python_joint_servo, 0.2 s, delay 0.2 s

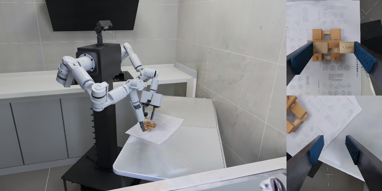R joints -28 64 22 -100 58 90 33, 409 -219 87, 21 14 -97, 55 -84 0, 41. L joints -130 -110 152 -74 -40 88 31, 381 -48 88, -9 -40 -91, -98 21 1, 69. Camera 846 -1413 778, -32 88 -34, 94 34 0
right.servo_j([-0.486, 1.121, 0.377, -1.747, 1.021, 1.564, 0.573])
right.gripper.move(0.041)
left.servo_j([-2.262, -1.919, 2.649, -1.287, -0.702, 1.528, 0.536])
left.gripper.move(0.069)

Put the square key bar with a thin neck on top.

right.gripper.move(0.040)
left.servo_j([-2.255, -1.939, 2.660, -1.244, -0.693, 1.499, 0.553])
left.gripper.move(0.057)
